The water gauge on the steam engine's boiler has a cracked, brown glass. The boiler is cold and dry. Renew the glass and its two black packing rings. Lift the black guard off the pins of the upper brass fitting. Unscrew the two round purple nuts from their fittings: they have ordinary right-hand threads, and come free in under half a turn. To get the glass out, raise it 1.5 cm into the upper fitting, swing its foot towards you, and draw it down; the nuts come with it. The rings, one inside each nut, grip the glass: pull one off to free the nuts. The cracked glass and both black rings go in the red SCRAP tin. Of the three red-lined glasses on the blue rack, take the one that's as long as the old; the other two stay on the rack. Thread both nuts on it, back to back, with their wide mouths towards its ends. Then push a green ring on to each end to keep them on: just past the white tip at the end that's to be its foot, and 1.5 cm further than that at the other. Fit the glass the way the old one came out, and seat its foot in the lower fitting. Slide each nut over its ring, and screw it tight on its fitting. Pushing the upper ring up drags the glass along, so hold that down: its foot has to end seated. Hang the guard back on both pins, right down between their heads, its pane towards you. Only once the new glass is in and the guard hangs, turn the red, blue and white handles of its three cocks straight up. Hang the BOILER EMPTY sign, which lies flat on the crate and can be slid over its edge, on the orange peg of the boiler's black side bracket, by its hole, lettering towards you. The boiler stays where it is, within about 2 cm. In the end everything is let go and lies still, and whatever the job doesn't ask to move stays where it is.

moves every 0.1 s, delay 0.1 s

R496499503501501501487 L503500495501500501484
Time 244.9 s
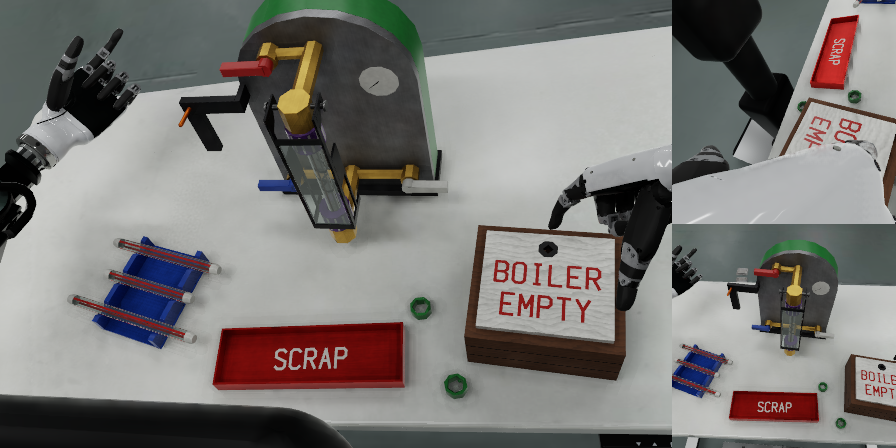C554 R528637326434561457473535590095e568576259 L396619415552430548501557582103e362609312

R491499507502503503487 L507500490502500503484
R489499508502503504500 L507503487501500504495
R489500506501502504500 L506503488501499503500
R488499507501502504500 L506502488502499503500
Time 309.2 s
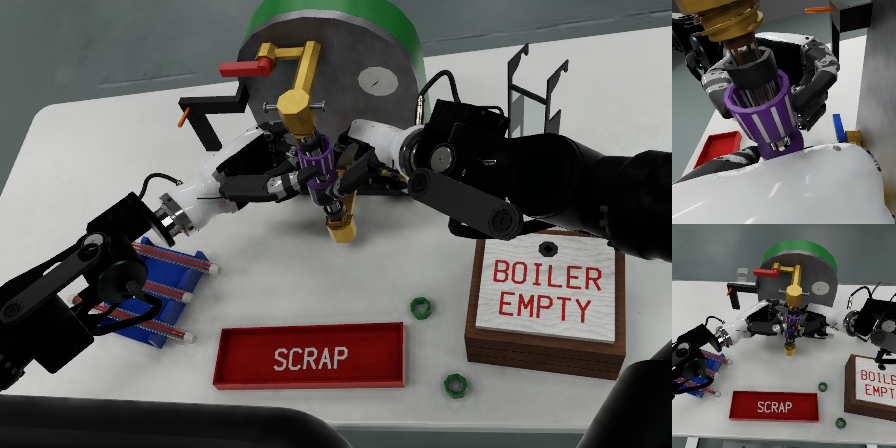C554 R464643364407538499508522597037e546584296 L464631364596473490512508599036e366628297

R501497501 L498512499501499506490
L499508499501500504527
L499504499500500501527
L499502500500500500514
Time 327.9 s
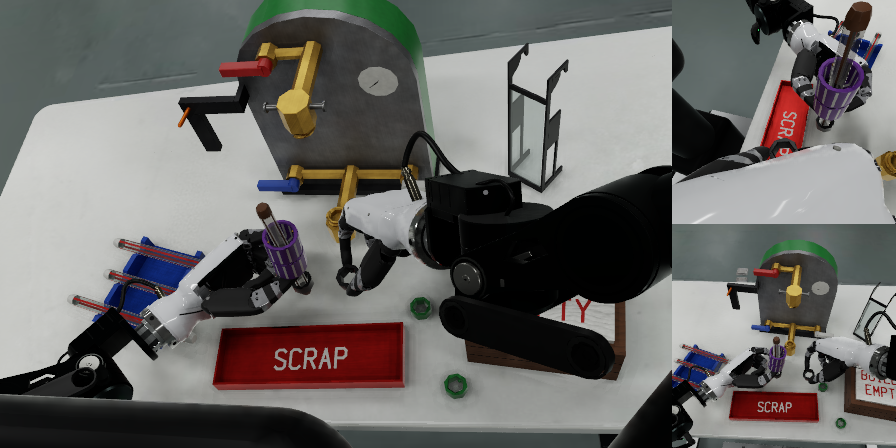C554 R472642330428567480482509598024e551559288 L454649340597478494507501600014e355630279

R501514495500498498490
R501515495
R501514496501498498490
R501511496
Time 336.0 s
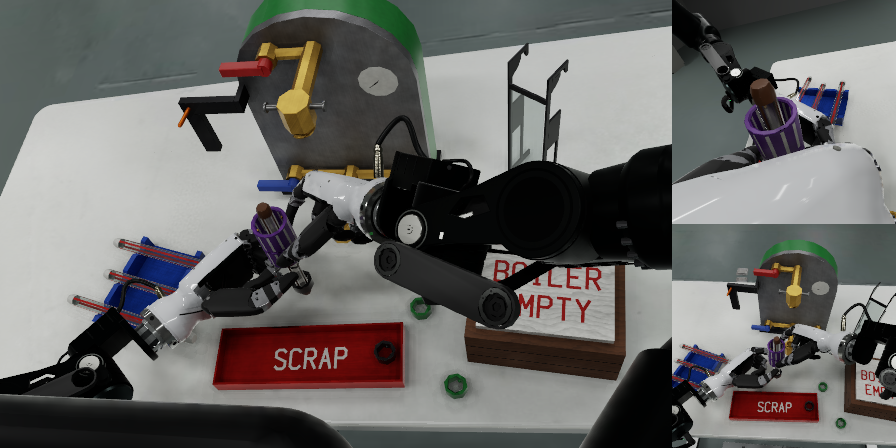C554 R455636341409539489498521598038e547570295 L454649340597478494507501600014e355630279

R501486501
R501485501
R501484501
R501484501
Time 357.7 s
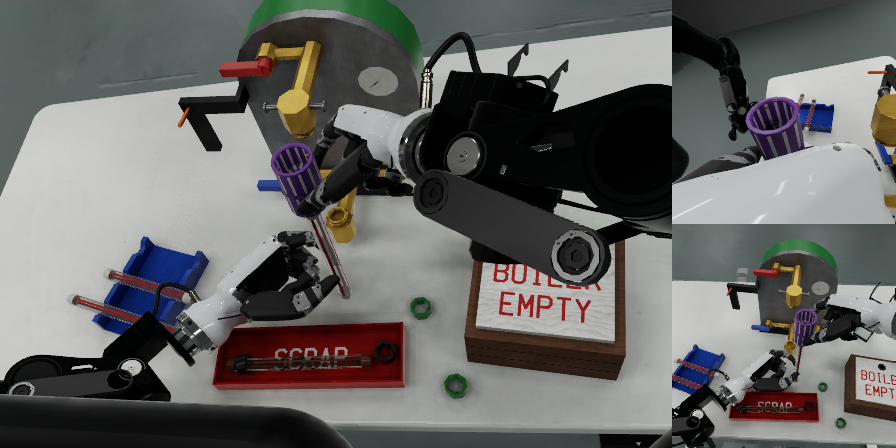C554 R468613339408540498507521597037e553550279 L467647338597478494506501600013e360625295

L501493499
L500493499
L500493501
L500492502
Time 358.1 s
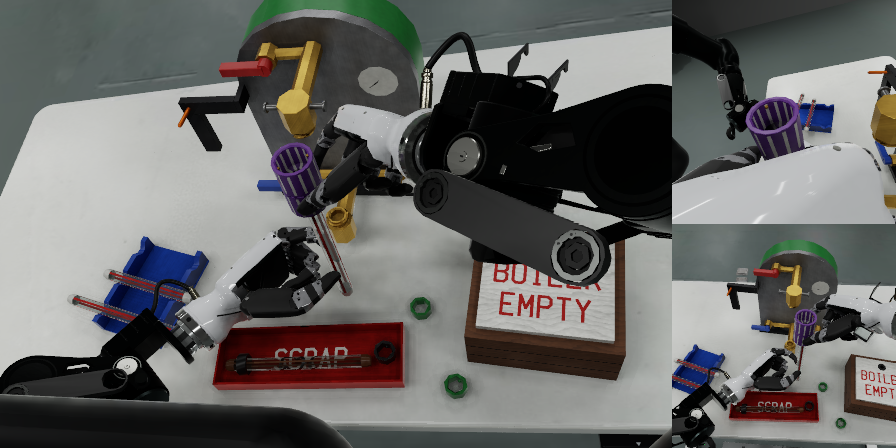C554 R468613339408540498507521597037e553550279 L467645337597478494506502600013e359625295

L500492501
L499492501
L499492501e498501496
L500492502e498502495
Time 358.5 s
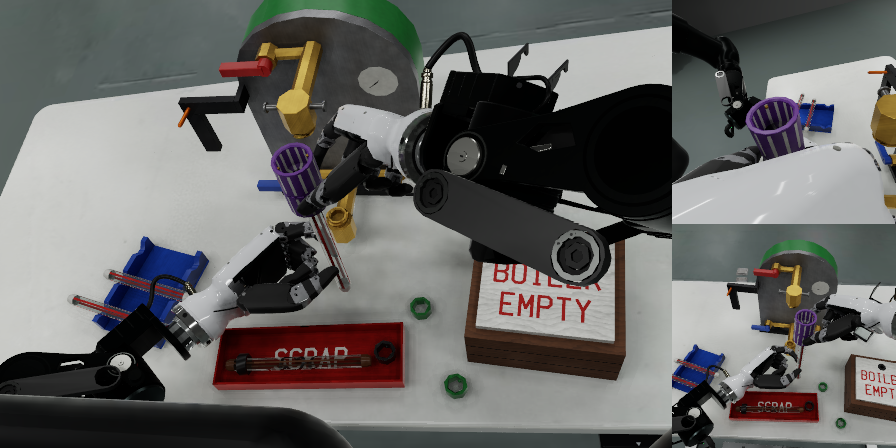C554 R468613339408540498507521597037e553550279 L467642338597478494506501600013e359624295

L500494500
L500493500
L499493500
L499492501
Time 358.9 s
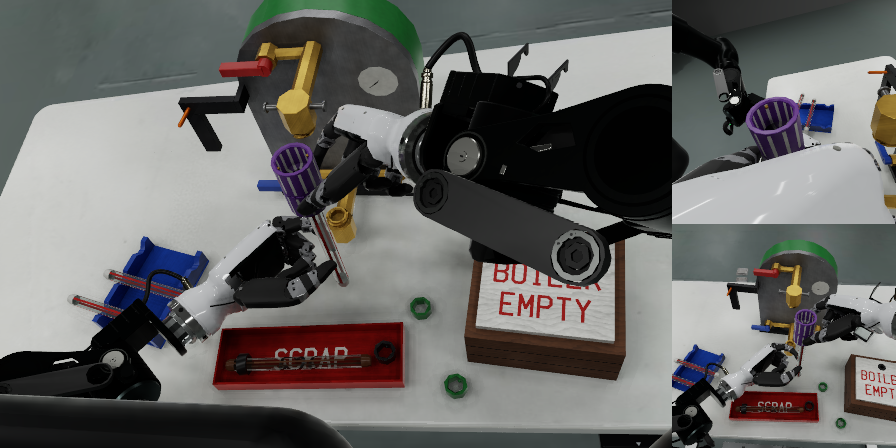C554 R468613339408540498507521597037e553550279 L467640337597478494506502600013e358624294

L500491501
L501491501
L501491500e499502496
L500491500e499503495
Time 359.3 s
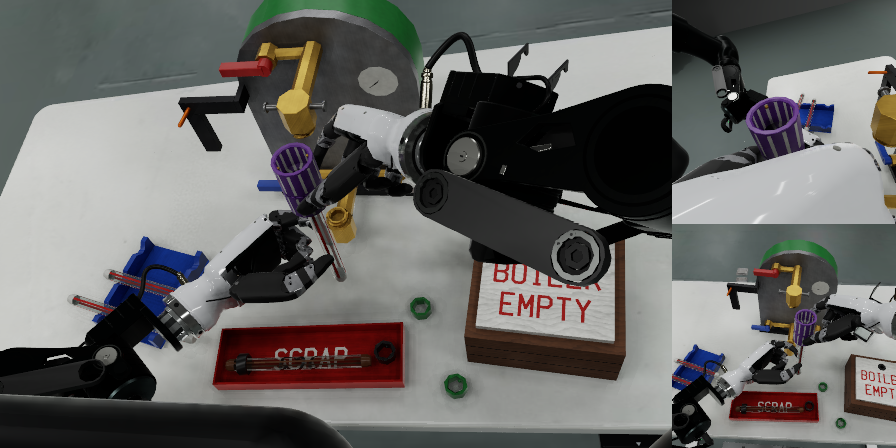C554 R468613339408540498507521597037e553550279 L467637338597478494506501600013e357624294

L500493499
L500497500
hold
hold
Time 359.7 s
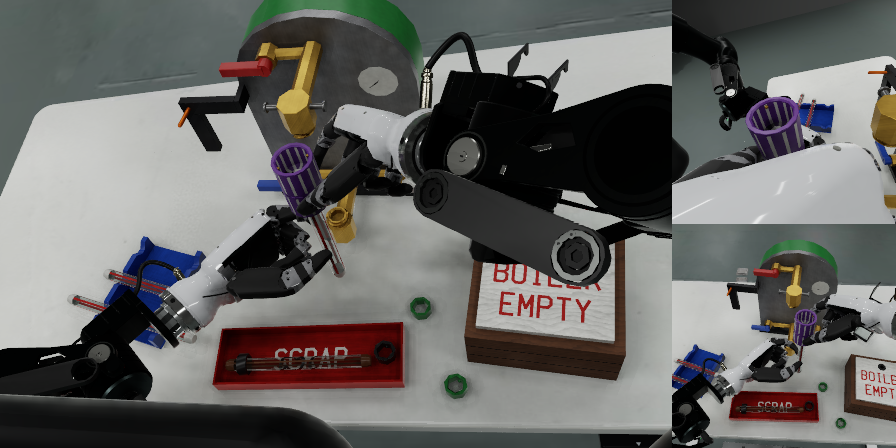C554 R468613339408540498507521597037e553550279 L467635338597478494506502600013e357624293

hold
R500506500
R500512500
R500516499
R500517499
R500515499
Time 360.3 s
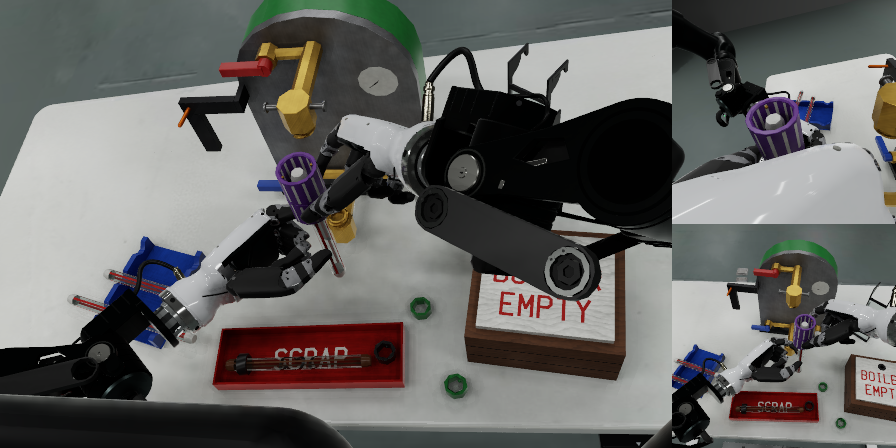C554 R468618339408540498507521598037e553552281 L467635338597478494506501600013e357625293

R500515499
R500515499 Le501504494
R500516499 Le501505493
R500516499
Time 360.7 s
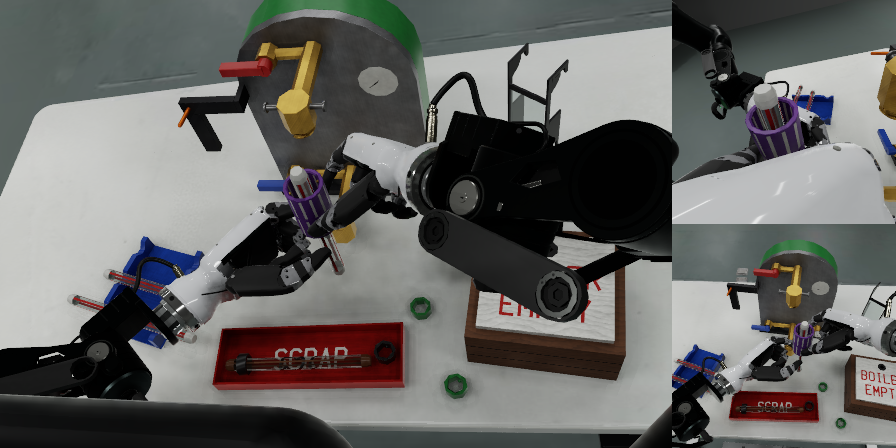C554 R468624339408540498507521598037e552554283 L467635338597478494506501600013e357625292

R500515499
R500511499
R500509499
R500508500
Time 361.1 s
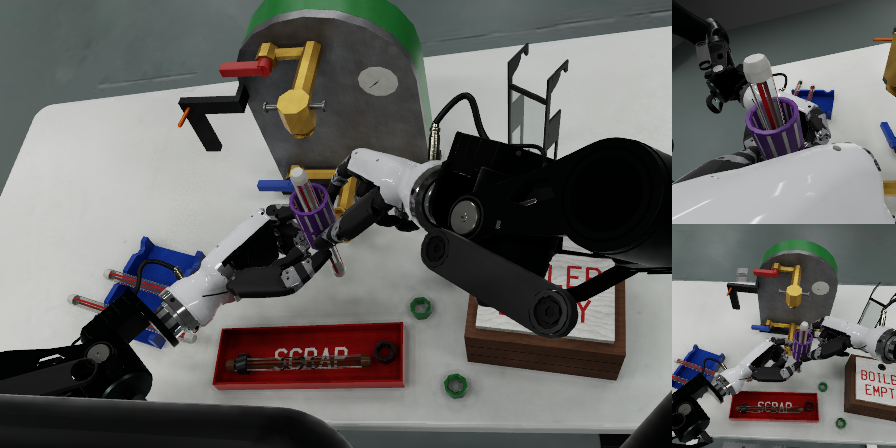C554 R468628339408540498507521598037e552556286 L467635338597478494506501600013e357625292

R500509500
R500506500500500500523
R500503499500500500523
R500501500500500500512
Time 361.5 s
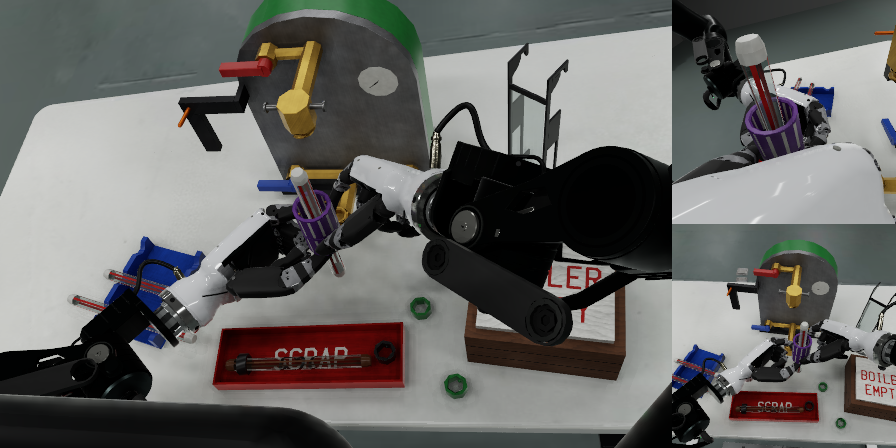C554 R468630339408540499507521598048e552557286 L467635338597478494506501600013e357626292

R500501499500500500505
hold
hold
hold
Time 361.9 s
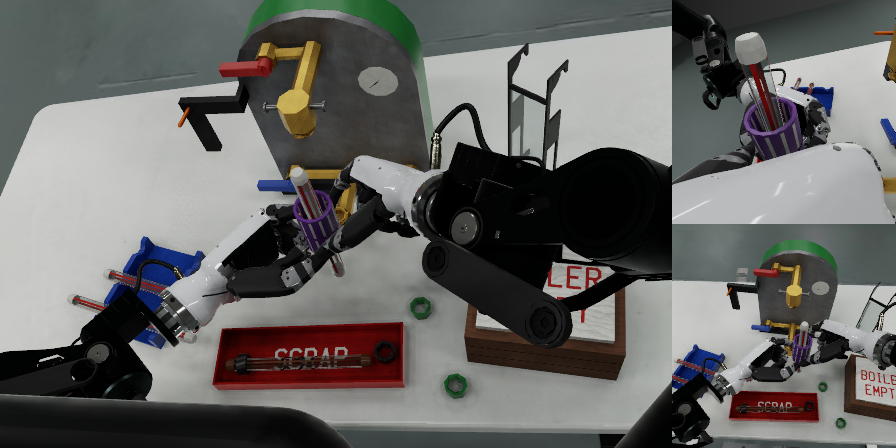C554 R468630339408540499507521598050e552557286 L467635338597478494506501600013e357626292

R505498500
R511495500
R515493502
R515492503 Le501504495
R515492503 Le501504494
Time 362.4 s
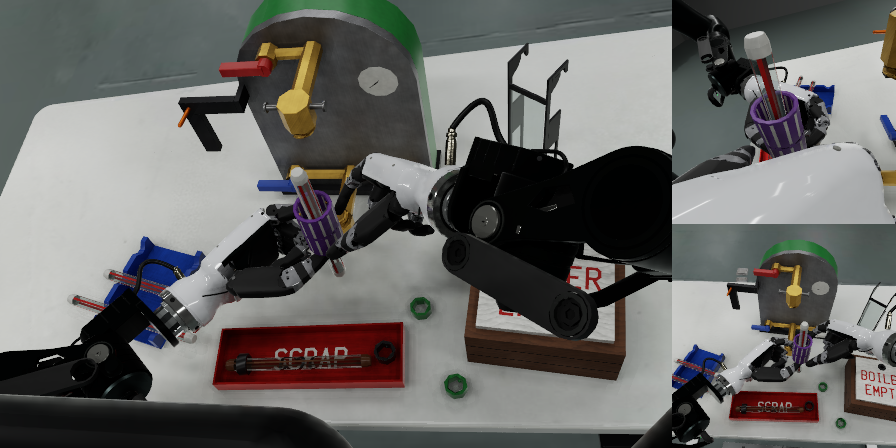C554 R472629338408540497507522597050e554556283 L467635338597478494506501600013e357626291

R515496502502499497496
R516501502503497494500
R515503501503496492500
R513503501504496493500
